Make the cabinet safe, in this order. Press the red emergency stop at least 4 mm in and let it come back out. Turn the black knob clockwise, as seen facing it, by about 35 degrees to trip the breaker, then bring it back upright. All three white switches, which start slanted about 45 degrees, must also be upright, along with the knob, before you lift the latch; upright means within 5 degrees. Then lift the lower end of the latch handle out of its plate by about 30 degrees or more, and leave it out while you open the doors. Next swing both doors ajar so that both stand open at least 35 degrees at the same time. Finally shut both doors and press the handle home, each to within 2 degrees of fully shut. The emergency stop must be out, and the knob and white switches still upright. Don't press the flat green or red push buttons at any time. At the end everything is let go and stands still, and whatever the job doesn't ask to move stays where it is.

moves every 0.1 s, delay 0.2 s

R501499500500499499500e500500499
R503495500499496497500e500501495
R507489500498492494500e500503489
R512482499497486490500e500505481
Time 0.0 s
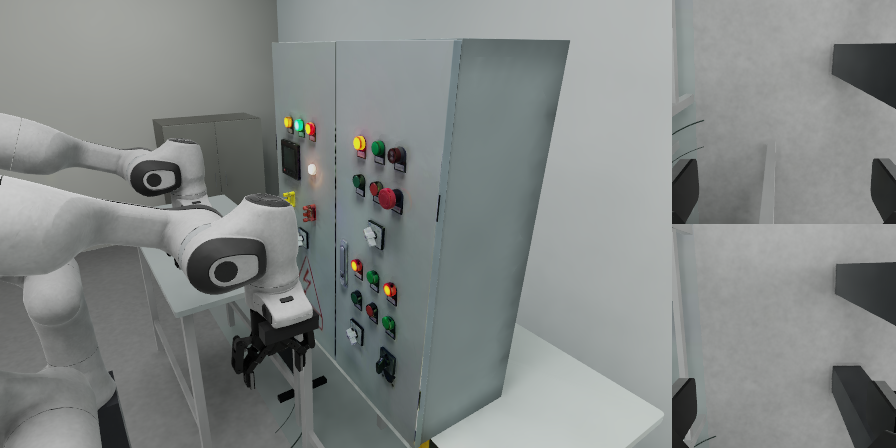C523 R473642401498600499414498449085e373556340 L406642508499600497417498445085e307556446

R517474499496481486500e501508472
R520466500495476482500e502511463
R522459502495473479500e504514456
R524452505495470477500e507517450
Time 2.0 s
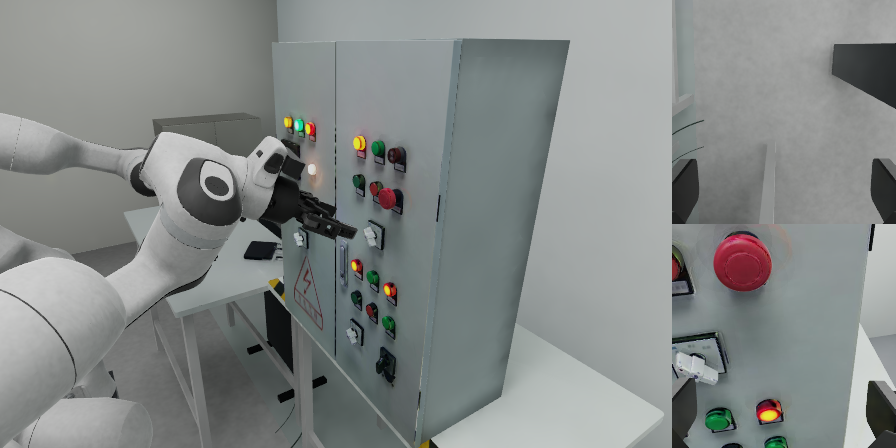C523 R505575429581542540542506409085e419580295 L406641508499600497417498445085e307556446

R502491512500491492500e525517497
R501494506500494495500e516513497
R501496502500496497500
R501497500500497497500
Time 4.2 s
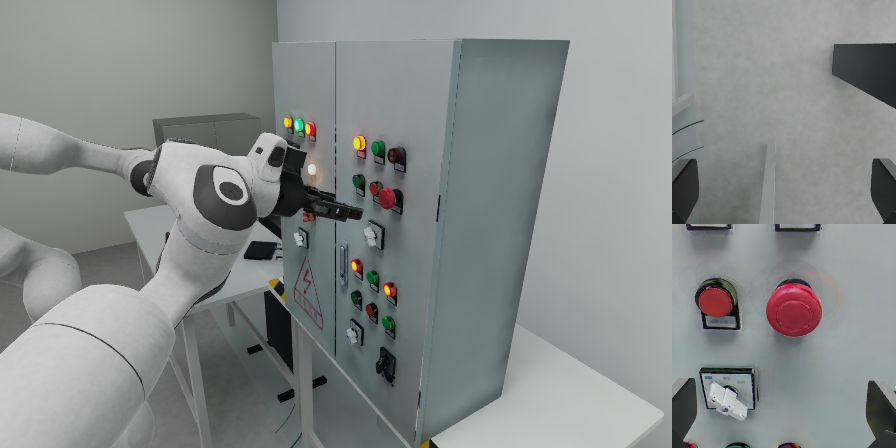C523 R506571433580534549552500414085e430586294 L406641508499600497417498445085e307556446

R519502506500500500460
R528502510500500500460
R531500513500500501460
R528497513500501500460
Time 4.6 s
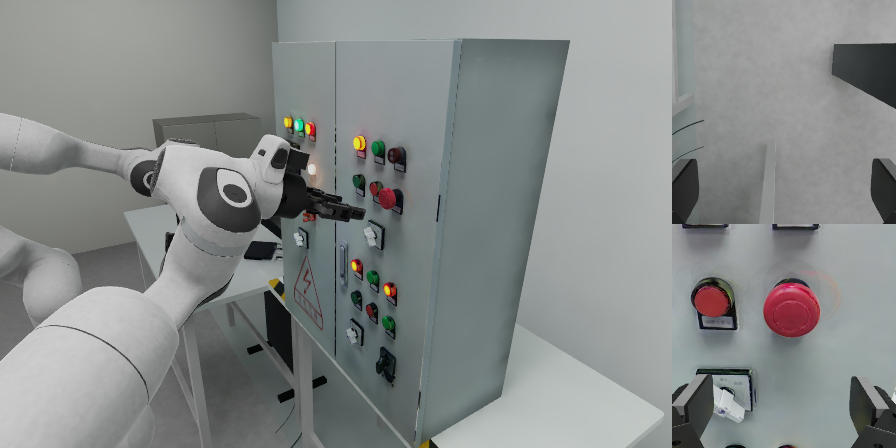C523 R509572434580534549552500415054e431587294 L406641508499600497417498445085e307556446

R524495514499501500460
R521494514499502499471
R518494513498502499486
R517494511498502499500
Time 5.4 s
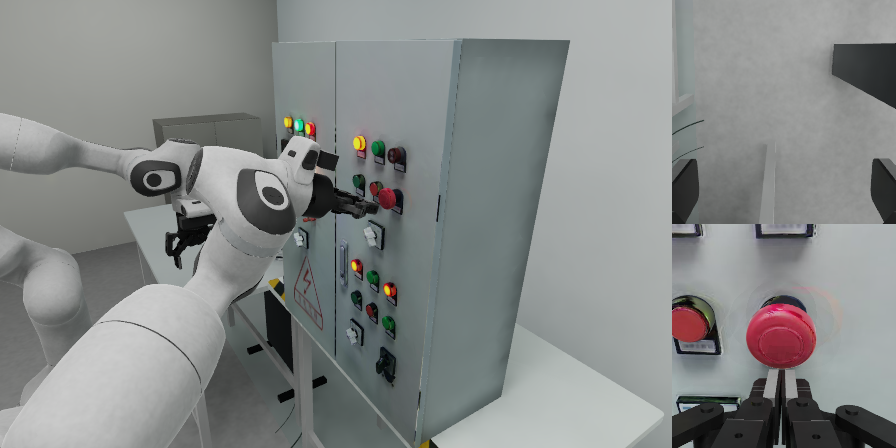C523 R518573438579535551553502415001e438586298 L406641508499600497417498445085e307556446

R514495510
R512495508
R510494506499503499499
R508494505499503499499
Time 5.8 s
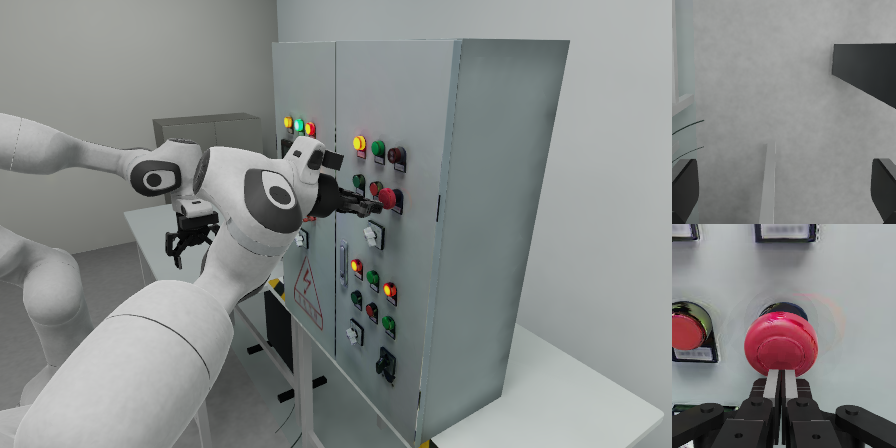C523 R520573439579534551554501416001e439586299 L406641508499600497417498445085e307556446

R507494505499503499499
R507494505499503499499
R507494505499503499499
R507494505499503499499
R507494505499503499499
R507494505499503499499
R506495504
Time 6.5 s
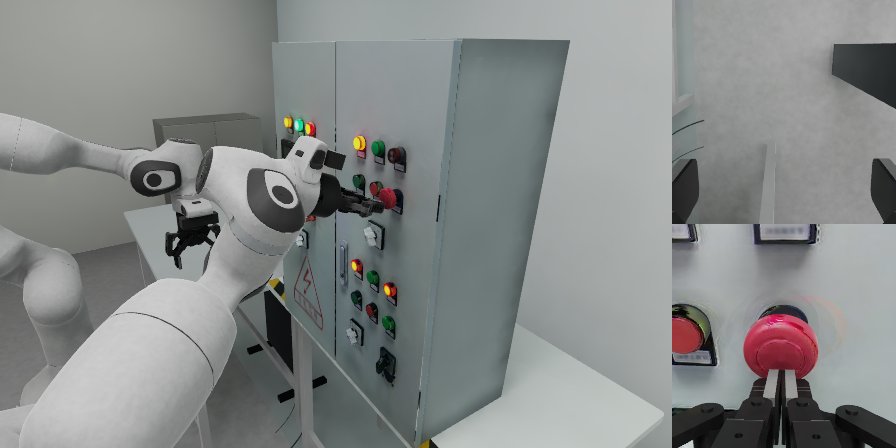C523 R521573440579534551554501416001e439585300 L406641508499600497417498445085e307556446

R503498503
R500500500500500500499
hold
hold
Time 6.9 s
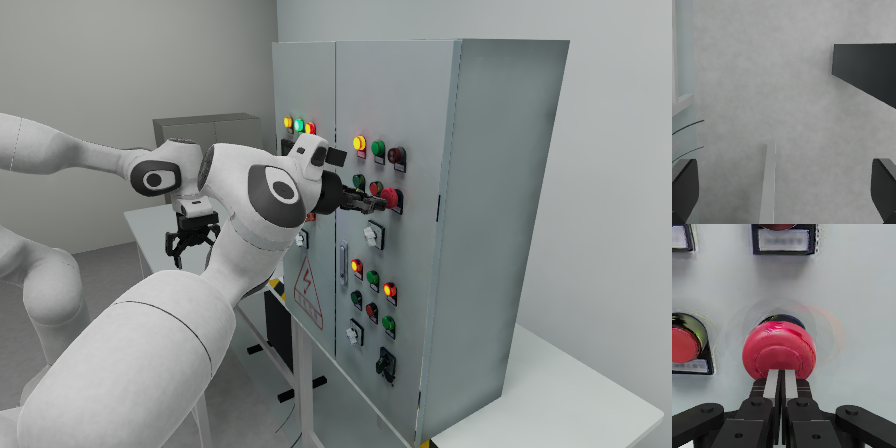C523 R521572440580534550553500415001e439584301 L406641508499600497417498445085e307556446

hold
R492498494500500500540 L505499501497496499500
R483497488500500500540 L509498502495491497500
R476509483499500501540 L516496503492486496500
R471523477499500502540 L521496505489482495500
R476542478498501505529 L523498506488481495500
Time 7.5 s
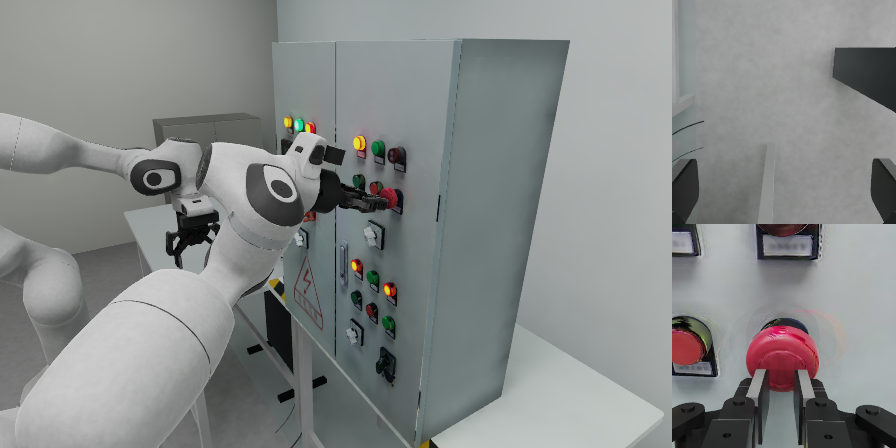C523 R520570440580533550553499415026e437584300 L407640508501600495420498440085e308556447

R479554481498500506518 L523499507488481495500
R483559486499500507506 L523500507488482496500
R486546490500499505500 L518501505490487497500
R488544493501499504500 L517500504491487497500
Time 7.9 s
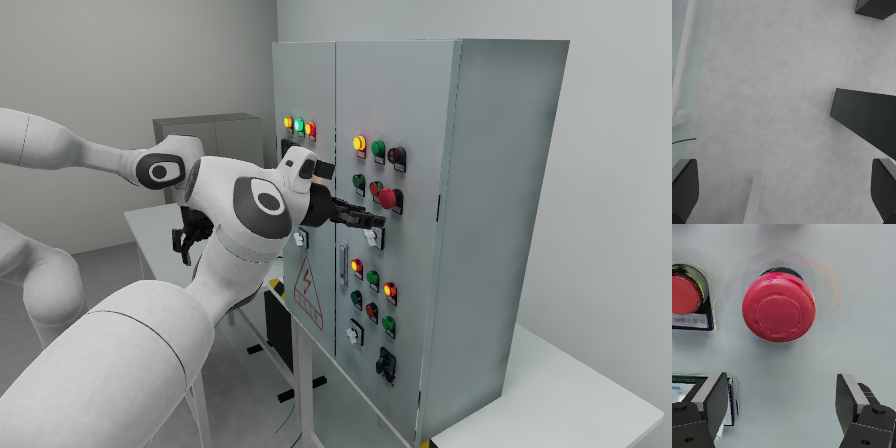C523 R517582436580537547552498414055e434584298 L412639510509599486431496428085e311554449

R488544494501499504500 L518499504491486497500
R488549494501499504500 L519498504490484496500
R488540493501499503500 L516499504491488497500
R488541493501498503500 L516499505491487497500
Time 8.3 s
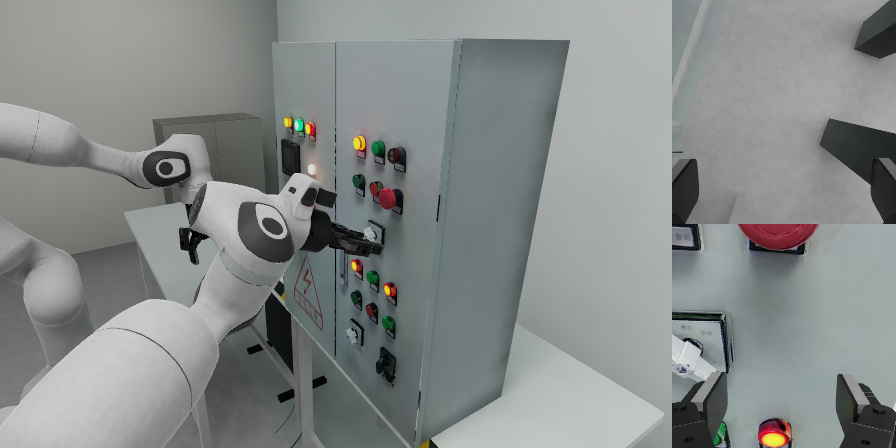C523 R517594436579541546551498414055e434586296 L416638510514597480440493420085e314553451

R488543493501499503500 L518499505491486497500
R488548493501499504500 L520498505490484496500
R487539494501499504500 L516499505491488497500
R487540495501499504500 L516499505491488497500
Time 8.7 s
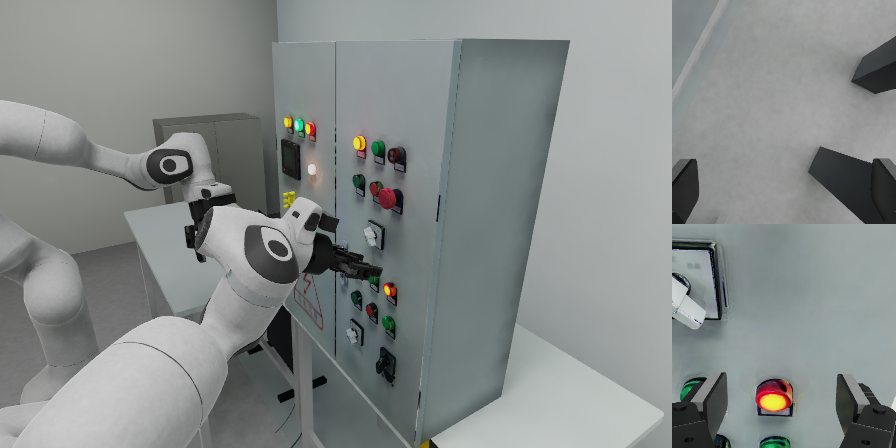C523 R517605436578543545551498414055e435587296 L420637511520595476448489415085e315552453

R487540496501499503500 L518499506491486497500
R488546497501499504500 L520498506490484496500
R487538498501499503500 L516499505492488497500
R487540499501499504500 L516499505491488497500
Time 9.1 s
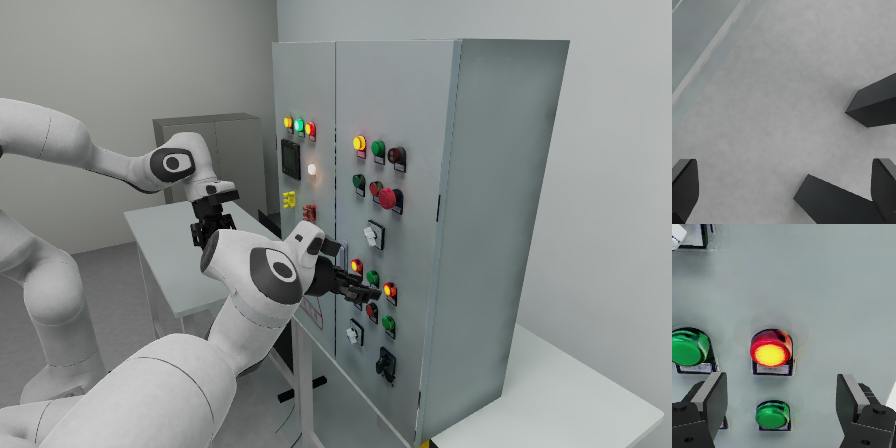C523 R517618435577546544551498414055e436589296 L424636512527592472460484410085e317551454

R487541501501499504500 L517499506490486497500
R488546502500499504500 L520498506490484496500
R488537503500498503500 L516500506492488497500
R488539504500498504500 L516500506491488497500
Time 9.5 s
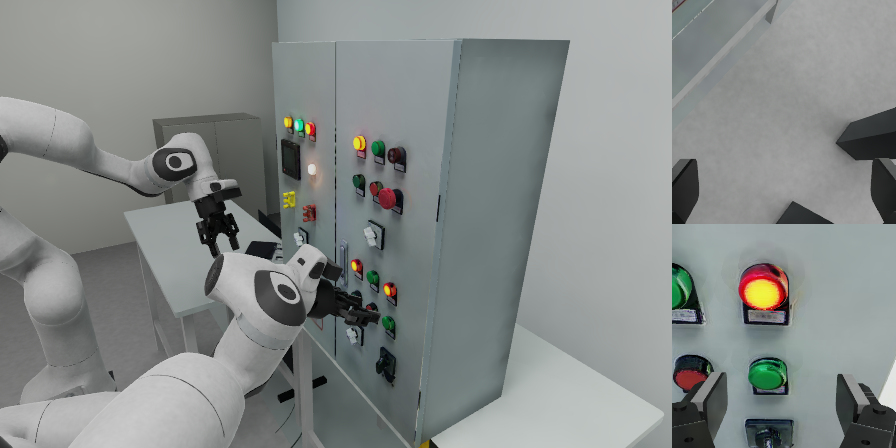C523 R516630434575549543551498414055e438590295 L428635513534589469470479407085e319551455

R488540505500499504500 L517499506490486497500
R488546505500499504500 L520498507490484496500
R488537505500499503500 L516499506492488497500
R488539505500499503500 L517499506492488497500
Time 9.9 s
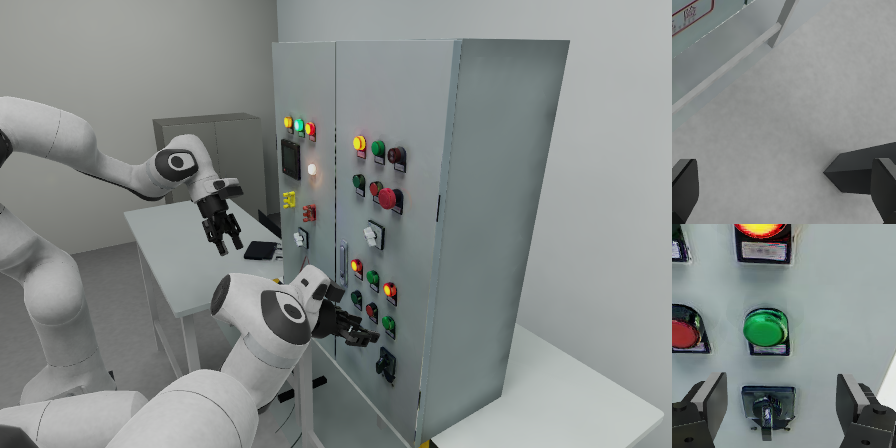C523 R516642434574552543551499414055e441592296 L432635514541585467480473406085e320550457

R488540505500500503500 L517498506490486497500
R488546504500500504500 L520498506489484496500
R488536504500500503500 L516499505491488497500
R495535508499500503500 L518499506490485496500
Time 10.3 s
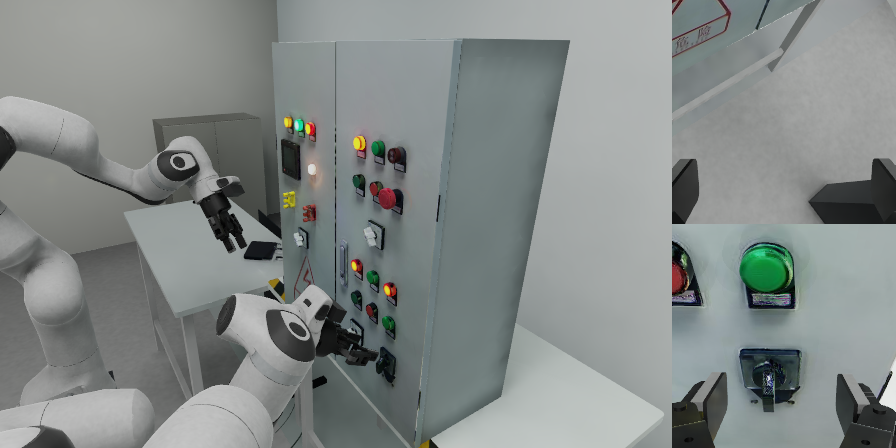C523 R516652434572554543552499414055e444594297 L435634515547582466489468406085e321550457

R502533512e523507515 L522498507488482495500
R511528516 L526498508486478494500
R516523519500501502500 L527499507485477494500
R517514520 L528500506485476494500
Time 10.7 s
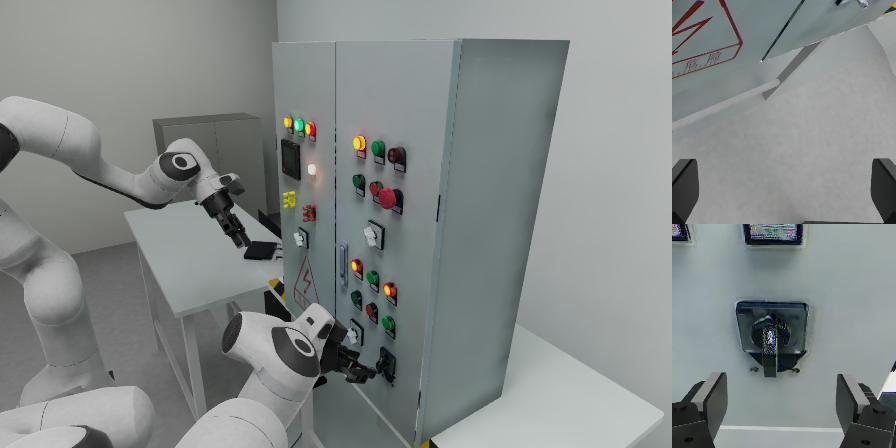C523 R517664435570557543552499415055e449597299 L440632517556576467501459409085e322550458

R516508520 L528500504485476494500
R508504515 L528500502485477494500
R501503511 L525501501486479495500
R495502507 L520502500488483497500
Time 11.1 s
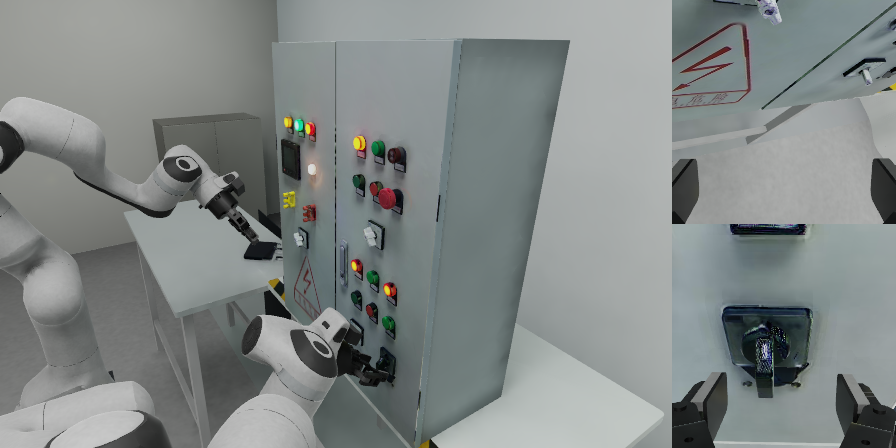C523 R524668439570558541551499414055e456598305 L448629520571566473520445419085e324549460

R492502504 L517503500490486497500
R491502504 L516503501491488498500
R491502504 L515503501492489498500
R491502504 L512504499494491499500
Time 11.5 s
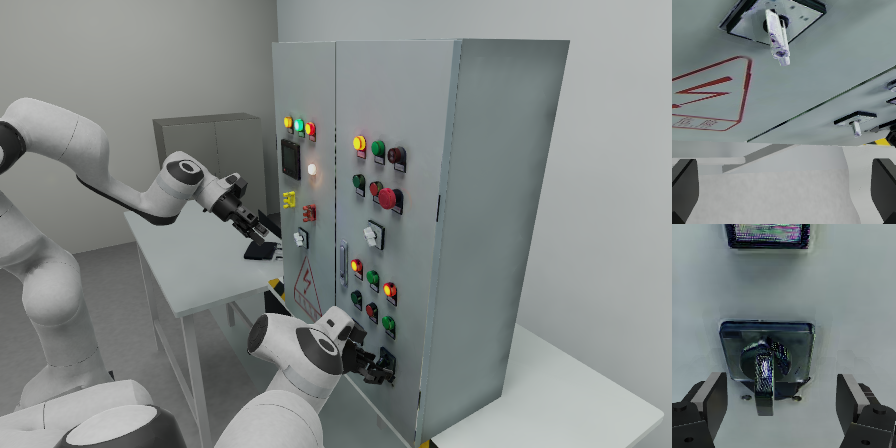C523 R525668440570558541551499414055e458598306 L452628521576561477528437428085e325549460

R491502504 L513504499494491498500
R491502504 L513503499494491498500
R491502504 L513503499493491498500
R492502503 L510504499495493499500
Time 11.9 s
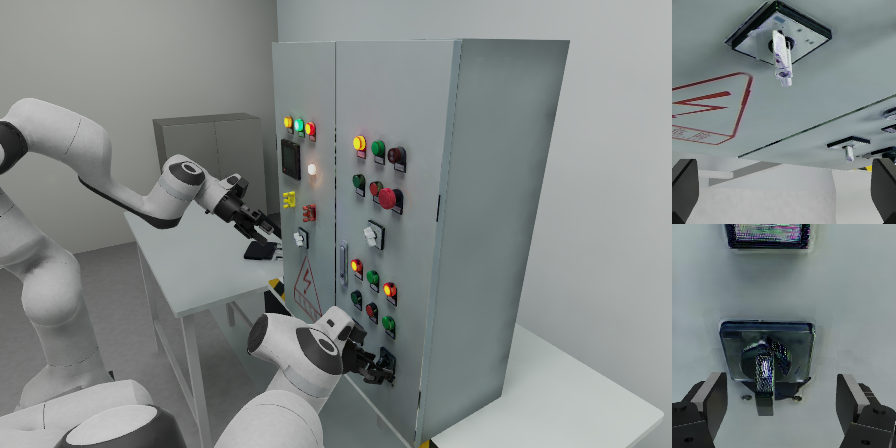C523 R525668440570558542551499414055e458598306 L455627522580557482533432434085e325549461

R494502501 L508505498496495500500
R497501500 L506505498497497501500
L505505498497497501500
L505505498498498500500
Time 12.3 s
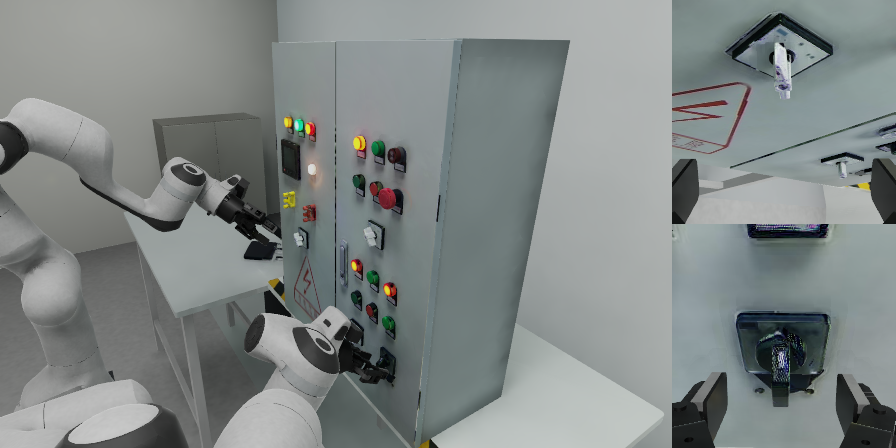C523 R523669441570558542552500414055e458598306 L457627522581556483535430437085e326549461

L505505498
L505505497
L505505497
L505505497
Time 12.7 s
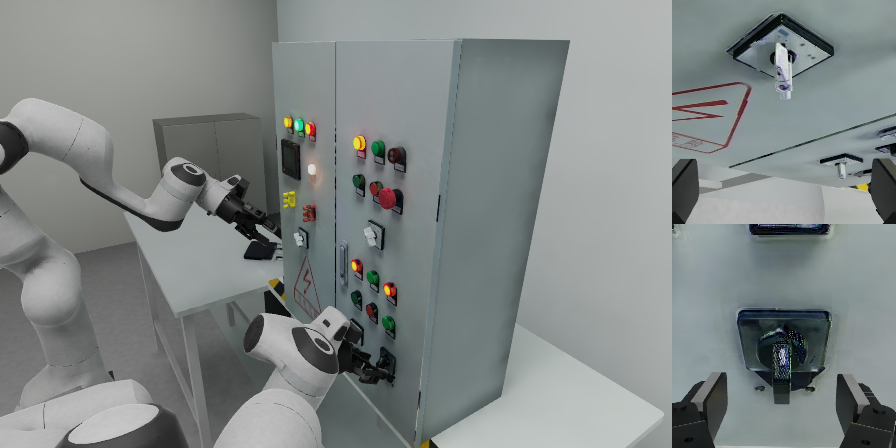C523 R523669441570558542552500414055e458598306 L457627523582556483535430438085e326549461

L505505497
L505505497
L504505498
L503504499
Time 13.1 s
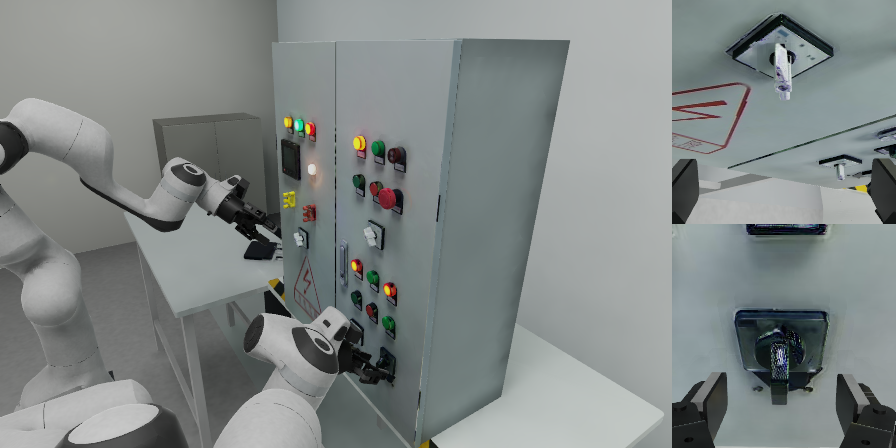C523 R523669441570558542551500414055e458598306 L457627522582555484535429439085e326549461

L501502500
hold
hold
hold
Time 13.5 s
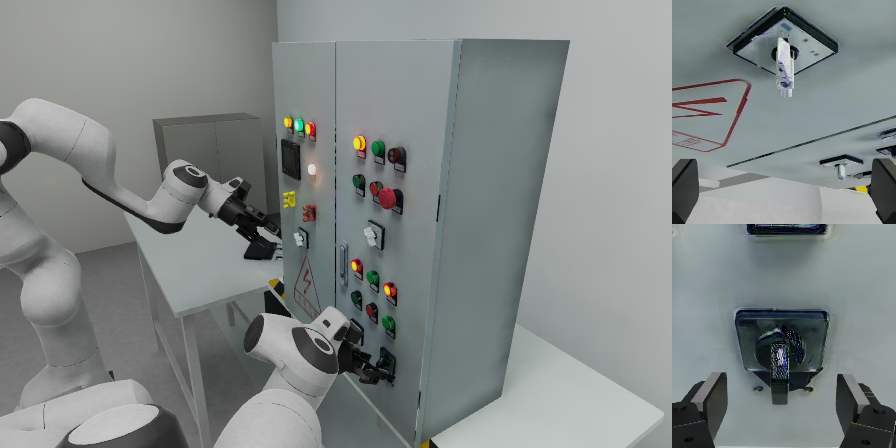C523 R523669441570558542551500414055e458599306 L458629522581556484536429439085e327549462

hold
hold
hold
hold
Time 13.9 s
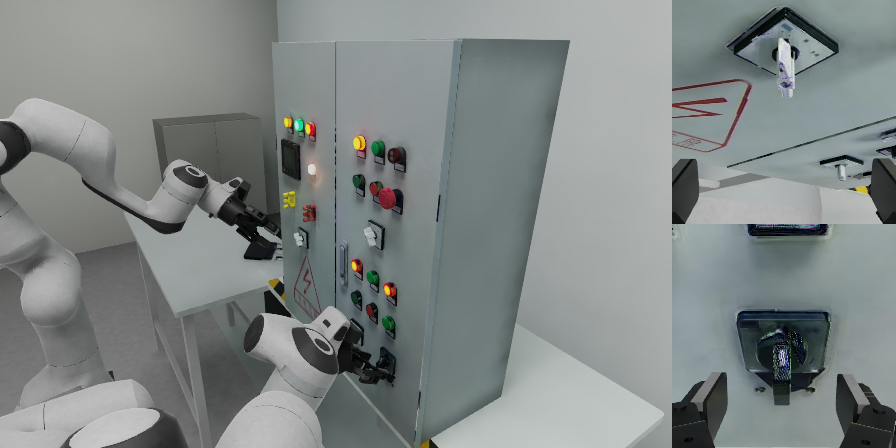C523 R523669441570558542551501414055e458599306 L458629522582556484536429440085e327549462

hold
R501500499500500499460
R501500500500500499460
R500500500500500500460
R500501500500500500461
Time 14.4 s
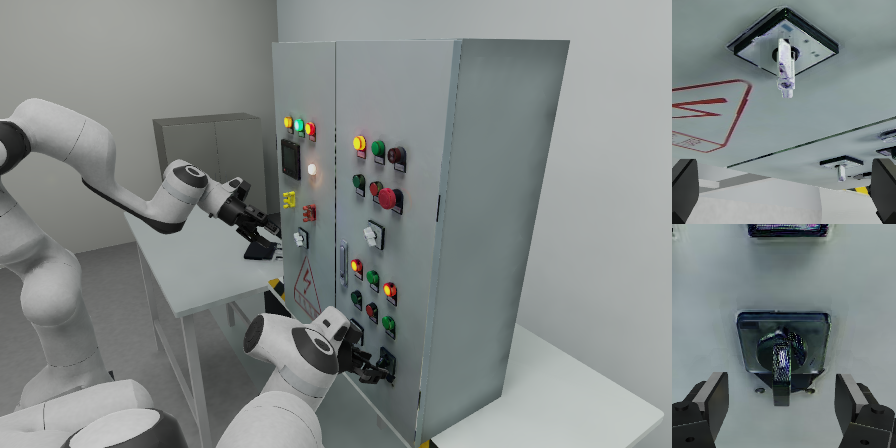C523 R523669441570557542551500414047e458599306 L458629522582556484536429440085e327549462

R500501500500500500475
R500501500500500500487
R501501501504500503490
R502501502507500505490
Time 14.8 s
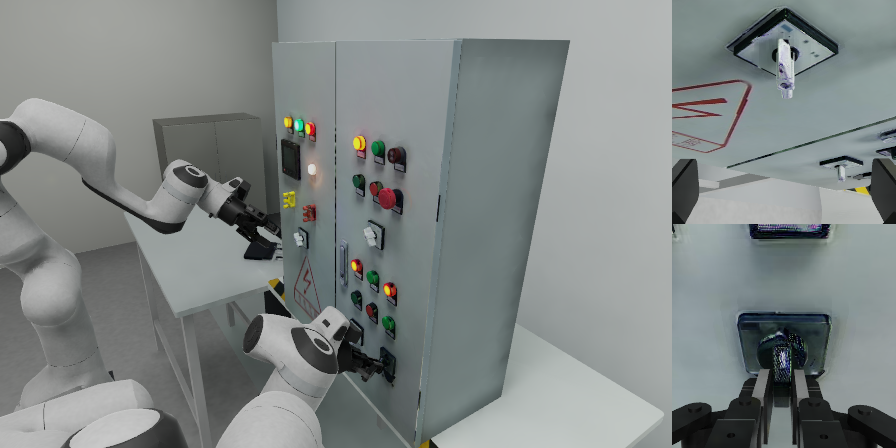C523 R523669441570557542551500414010e458600306 L458629522582555484536429440085e327549462

R502501502513500508490
R502500502518500511490
R502500502522499513490
R502500503523499514490
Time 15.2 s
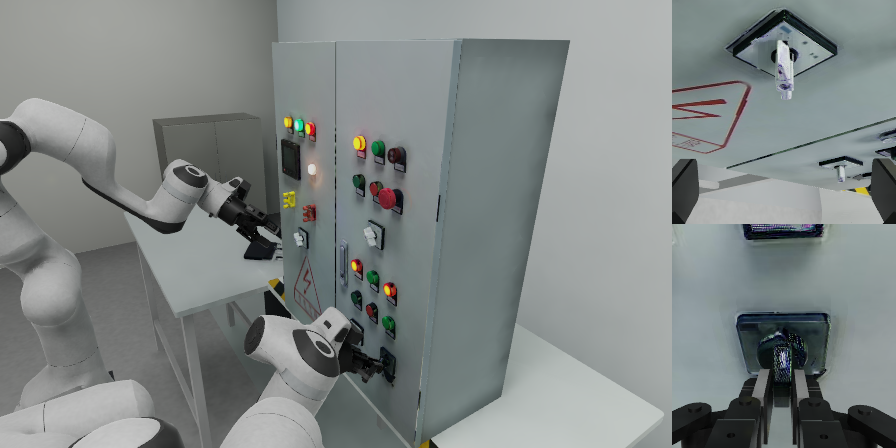C523 R523669442569557545551506414010e458602304 L458628522582555484536429440085e327549462

R502500503524499514490
R502500503523500514490
R502500503523500514490
R502500503523500514490
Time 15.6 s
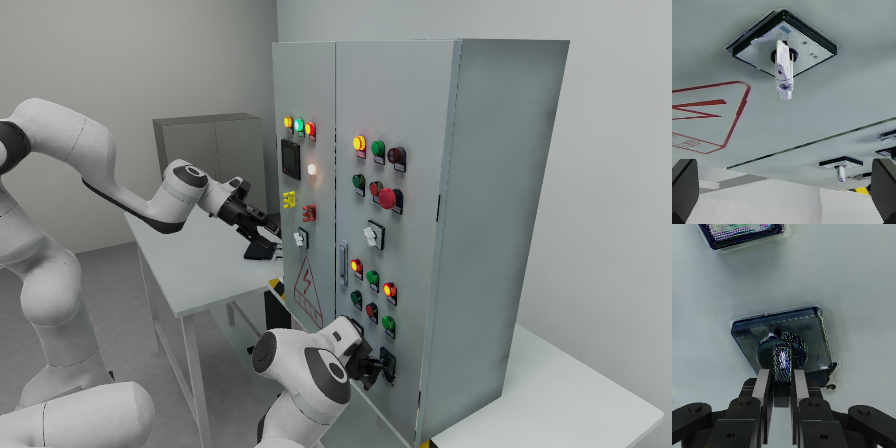C523 R523669442562555556549529418010e456612299 L458628522582555484536429439085e327549462

R502500503520499512490
R502500503517499510490e500519497
R501500503513500508490e501506501
R501500502509500505490
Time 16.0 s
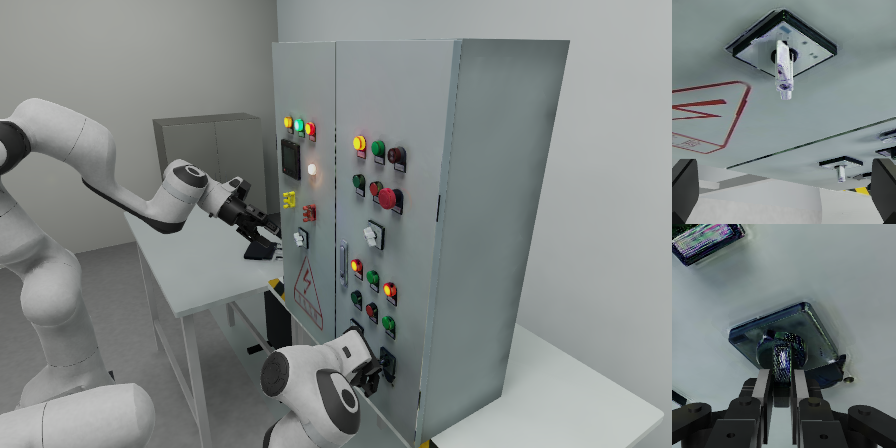C523 R523669442555549567544551426010e455623295 L458628522582555484536429439085e327549462

R501500502505499503490
R501500502503499503490
R501500502503499502490
R501500502503499502490
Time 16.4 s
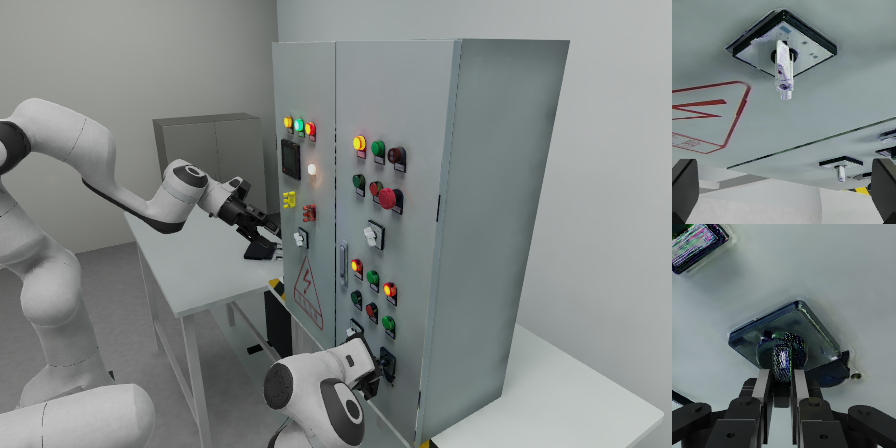C523 R523669442554547570542557429010e454626295 L458628522582555484536429439085e327549462

R501500502503499502490
R501500502502499502490
R501500502502499502490
R501500502502499502490
R501500502502499502490
R501500502502499502490
R501500502
R501500502
R501500502
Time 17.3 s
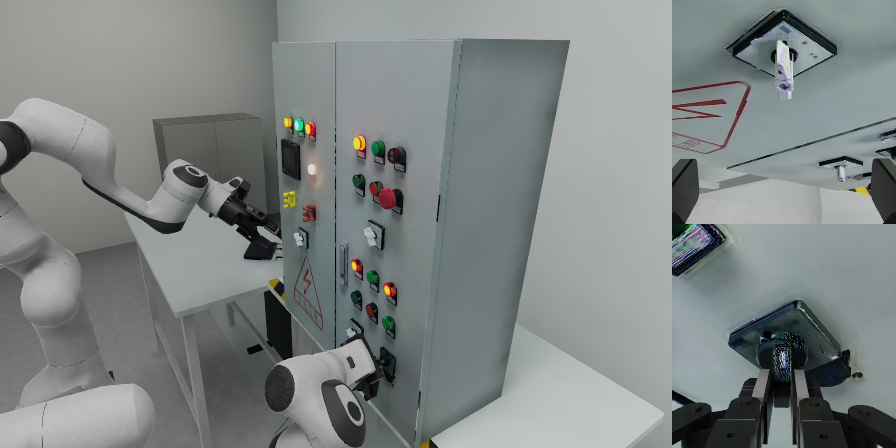C523 R523669442554546571541559430010e454626295 L458628522582555484536429439085e327549462

R501500502
R501501502495499497490
R502501502491499495490
R502501502485499491490
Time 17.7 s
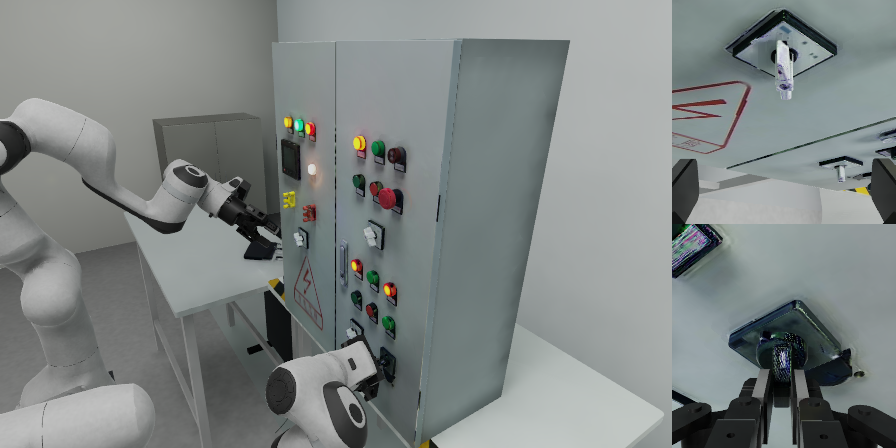C523 R523669442553546571541560431010e454624295 L458628522582555484536429439085e327549462

R502501502480500488490
R502501502476500486490
R503501502475500485490
R503501501474500485490
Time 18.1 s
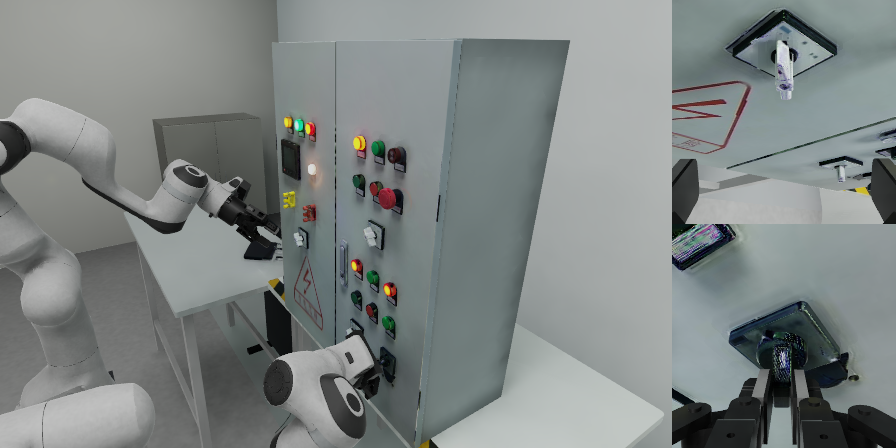C523 R523669442555549567545550426010e455619297 L458628522582555484536429439085e327549462

R503501501474500485490
R503501501474500486490
R503501501474501486490
R503501501478501489490
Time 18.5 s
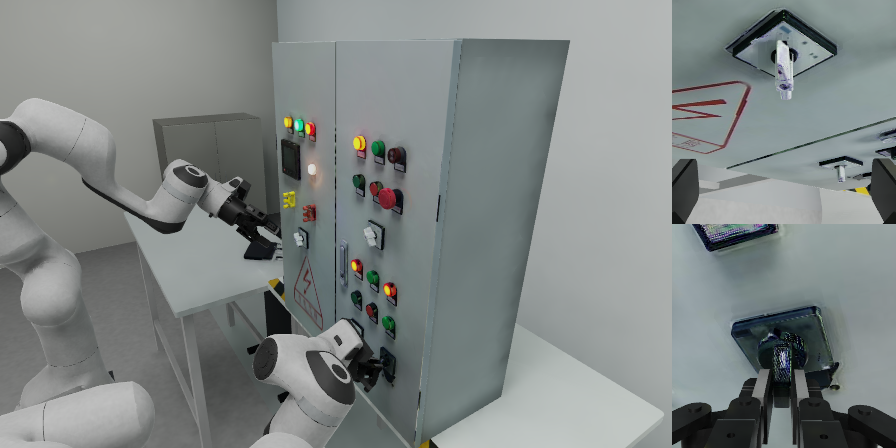C523 R523669442564554554551523417010e456604302 L458628522582555484536429439085e327549462

R503501501481501491490
R502501501486500494490
R502501500489500496490
R502501500492500498490
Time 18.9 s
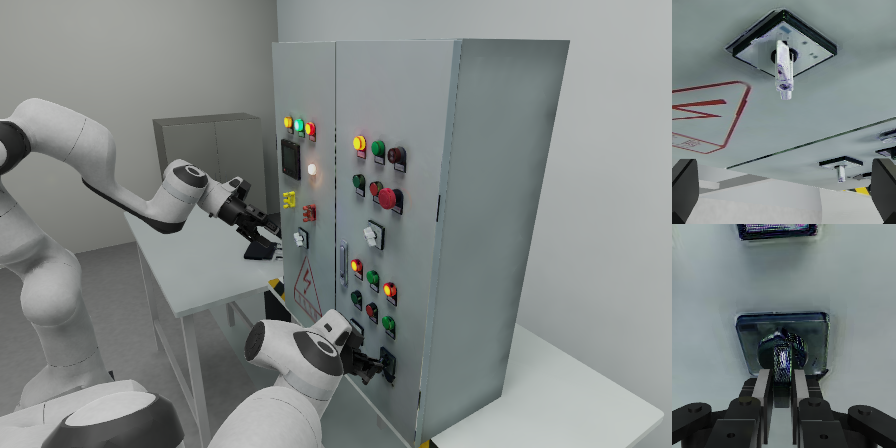C523 R523669442570556545552504414010e457595308 L458628522582555484536429439085e327549462

R502501500494500499490
R502501500495501499490
R502501500495501500490
R502501500495501500490
